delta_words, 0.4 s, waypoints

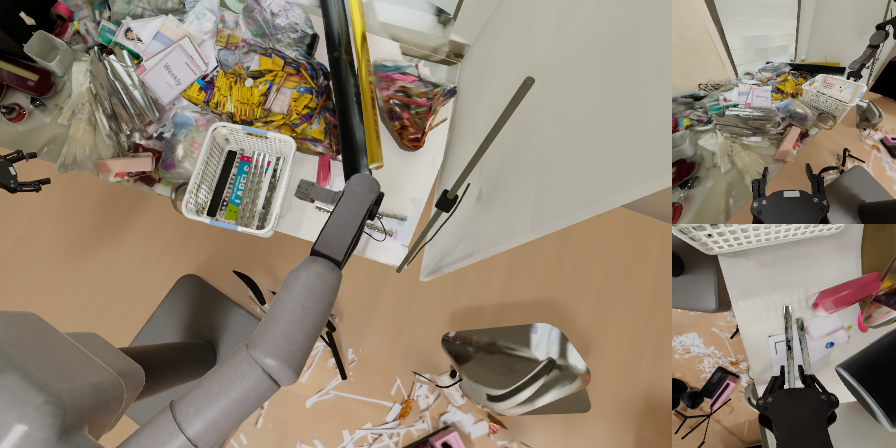R 45 1024 259, 3 99 10, 40 -10 91, 23. L -693 914 351, 69 57 45, 55 -1 -84, 70. Camera 1064, 0 97 23, 100 1 0

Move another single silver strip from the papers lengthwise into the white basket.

R right 8 down 8 near 2 ccw 2 tipright 2 close 1
